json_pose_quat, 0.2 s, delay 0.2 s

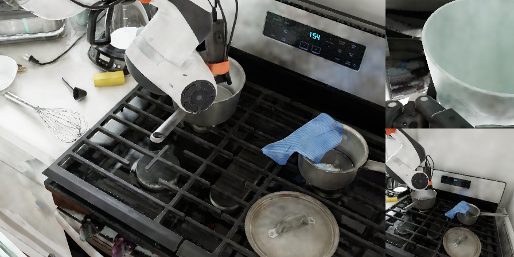R 593 -100 223, 56 76 -33, -20 -26 -95, 76. Camera -151 -819 1008, 52 45 -73, 65 -76 0
{"arm": {"position": [0.593, -0.100, 0.223], "rotation": [0.553, -0.772, 0.258, -0.176], "gripper": 0.076}}

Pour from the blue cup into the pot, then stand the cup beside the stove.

{"arm": {"position": [0.606, -0.113, 0.222], "rotation": [0.583, -0.725, 0.348, -0.117], "gripper": 0.037}}
